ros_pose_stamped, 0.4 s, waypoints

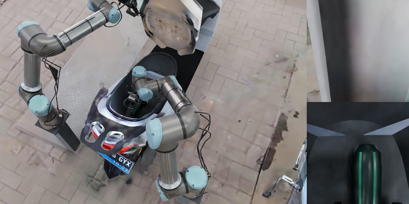R 296 8 595, -20 0 -98, 3 100 -1, 58. L 689 122 1007, 15 -86 -49, -96 0 -29, 72. Camera -351 -410 2066, 43 20 -88, 42 -91 0
right_pose: {position: {x: 0.2958, y: 0.0077, z: 0.5950}, orientation: {x: -0.014, y: -0.995, z: 0.001, w: 0.100}}
right_gripper: {position: 0.0582}
left_pose: {position: {x: 0.6891, y: 0.1218, z: 1.0071}, orientation: {x: 0.555, y: -0.660, z: 0.436, w: 0.257}}
left_gripper: {position: 0.0722}

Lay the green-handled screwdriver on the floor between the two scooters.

right_pose: {position: {x: 0.2923, y: 0.0082, z: 0.5788}, orientation: {x: -0.012, y: -0.995, z: 0.002, w: 0.101}}
left_pose: {position: {x: 0.6891, y: 0.1218, z: 1.0071}, orientation: {x: 0.554, y: -0.661, z: 0.437, w: 0.256}}
left_gripper: {position: 0.0317}
